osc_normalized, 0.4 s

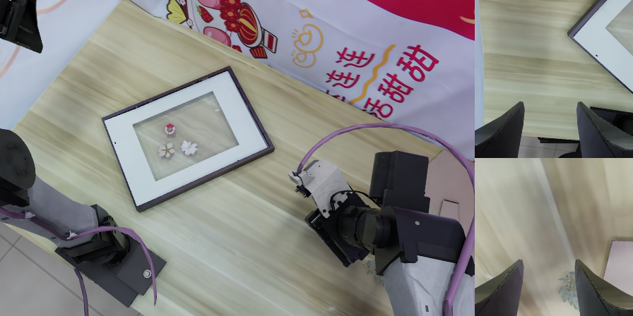R 249 -116 95, 8 29 -95, 97 -24 1, 41. L 204 459 270, 36 5 -93, 18 -98 1, 42. Camera 103 2 699, 26 17 -95, 55 -83 0

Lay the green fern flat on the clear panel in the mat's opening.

[0.028, -0.277, 0.001, -0.007, 0.002, 0.100, 0.07, 0.000, 0.000, 0.000, 0.000, 0.000, 0.000, 0.02]
